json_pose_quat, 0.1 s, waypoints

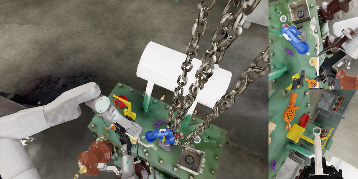R 404 171 176, 81 50 -32, 3 50 87, 16. L 395 141 283, 8 -45 -89, -97 17 -17, 51. Camera 149 0 1107, 47 22 -86, 43 -90 0
{"right": {"position": [0.404, 0.171, 0.176], "rotation": [0.383, 0.240, 0.775, 0.441], "gripper": 0.016}, "left": {"position": [0.395, 0.141, 0.283], "rotation": [0.113, 0.612, -0.755, 0.207], "gripper": 0.051}}

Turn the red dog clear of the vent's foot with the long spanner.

{"right": {"position": [0.392, 0.124, 0.159], "rotation": [0.344, 0.308, 0.762, 0.455], "gripper": 0.000}, "left": {"position": [0.410, 0.159, 0.285], "rotation": [0.135, 0.643, -0.711, 0.252], "gripper": 0.052}}
